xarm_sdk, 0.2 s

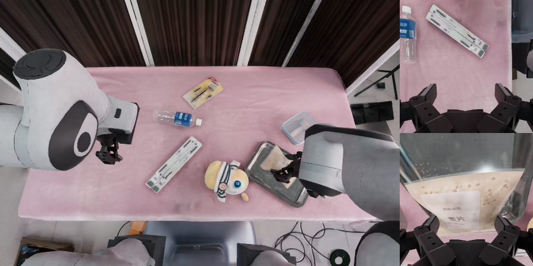R 376 -289 62, 35 37 -86, -72 70 0, 80. L 330 238 314, 2 0 -100, -100 3 -2, 85. Camera 131 -4 873, 40 4 -92, 8 -100 -1
right.set_servo_cartesian([375.6, -288.6, 62.2, 179.7, 30.7, -134.5])
right.set_gripper_position(804)
left.set_servo_cartesian([329.6, 237.5, 314.3, -179.1, -0.2, -91.6])
left.set_gripper_position(850)

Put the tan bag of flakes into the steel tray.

right.set_servo_cartesian([359.9, -295.6, 49.6, 180.3, 32.9, -131.1])
right.set_gripper_position(412)
